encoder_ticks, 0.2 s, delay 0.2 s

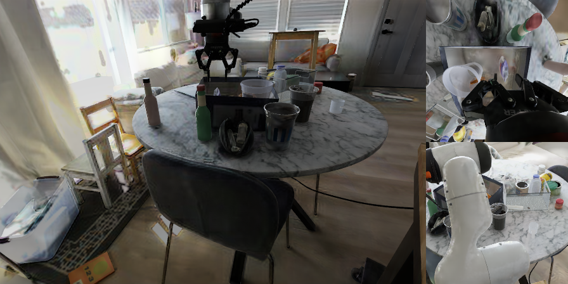R joints 3 41 -5 -74 4 116 50, 743 -4 167, 0 0 -100, 81 59 0, 55. Camera 271 570 332, 58 -65 -49, -76 -64 -4
2088,2517,1986,1206,2096,3372,2622,55

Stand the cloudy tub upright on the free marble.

2055,2400,1974,1039,2093,3418,2569,55
